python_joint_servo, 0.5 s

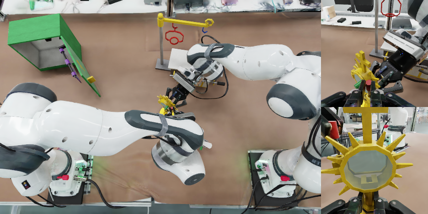R joints 43 35 -3 -111 74 104 -145, 277 14 110, -67 65 -35, 70 71 0, 17. L joints -54 20 -36 -116 67 99 -135, 224 -7 219, 83 17 -54, 19 -98 -2, 10. Camera -38 26 1051, 32 2 -95, 0 -100 -2
right.servo_j([0.749, 0.613, -0.058, -1.933, 1.294, 1.812, -2.535])
right.gripper.move(0.017)
left.servo_j([-0.943, 0.356, -0.636, -2.024, 1.164, 1.724, -2.353])
left.gripper.move(0.010)

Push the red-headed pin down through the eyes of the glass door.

right.gripper.move(0.000)
left.servo_j([-0.946, 0.372, -0.632, -2.029, 1.177, 1.728, -2.373])
left.gripper.move(0.000)
